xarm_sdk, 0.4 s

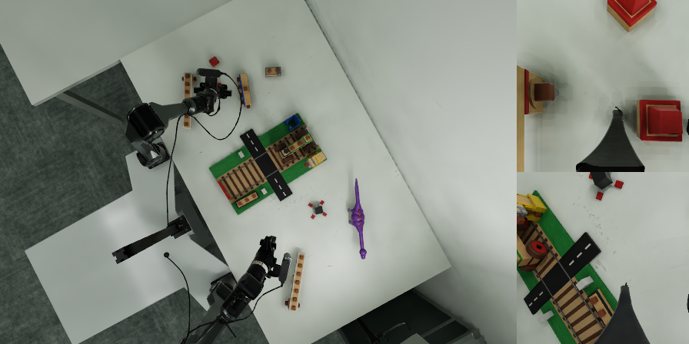R 241 -208 195, 47 18 -87, -53 -73 -43, 47. L 335 427 19, 27 42 -87, 83 -55 -1, 55. Camera 294 -5 1331, 2 4 -100, 88 -47 0
right.set_servo_cartesian([241.0, -208.2, 194.7, -153.5, -14.2, -43.0])
right.set_gripper_position(404)
left.set_servo_cartesian([335.1, 427.0, 19.2, -179.5, -29.9, 56.2])
left.set_gripper_position(470)

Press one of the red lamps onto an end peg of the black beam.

right.set_servo_cartesian([241.0, -208.2, 194.7, -153.4, -14.3, -43.1])
right.set_gripper_position(409)
left.set_servo_cartesian([336.1, 428.4, 16.8, -179.6, -30.0, 56.2])
left.set_gripper_position(442)
